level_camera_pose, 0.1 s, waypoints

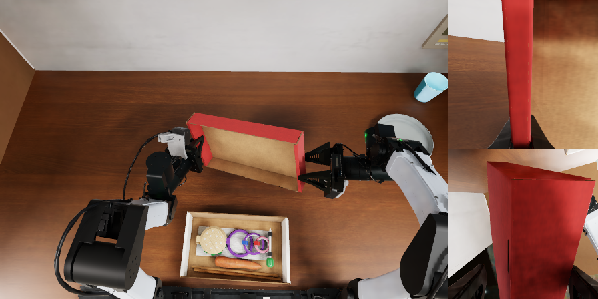R 188 669 262, -95 27 13, -20 -25 -95, 61. L -80 740 375, 46 22 86, 86 -35 -37, 9. Camera 868, -1 91 42, 100 1 0
R547667315405527513480475405061 L480685344546522586586465463009

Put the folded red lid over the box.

R546669313404527511481472406060 L480685344545522587587465464002
